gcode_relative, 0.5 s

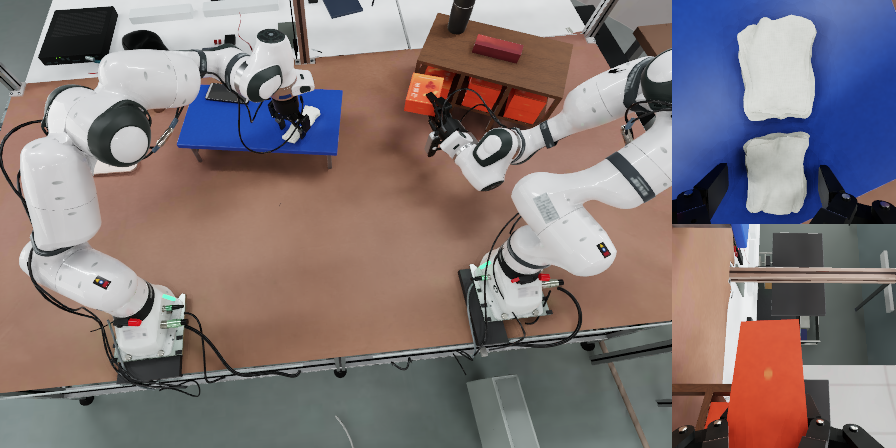R 535 -377 191, 94 33 2, -3 2 100, 50. L 503 67 146, -3 -4 -100, -61 -79 5, 76. Camera -320 -10 1136, 43 -3 -90, -10 -99 -2

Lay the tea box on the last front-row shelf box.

T1 G91 G1 X1.1 Y-6.2 Z-3.8 A0.6 B0.3 C-0.9 S10.2
T2 G91 G1 X-0.9 Y26.9 Z76.3 A-0.2 B-0.1 C-0.2 S75.9
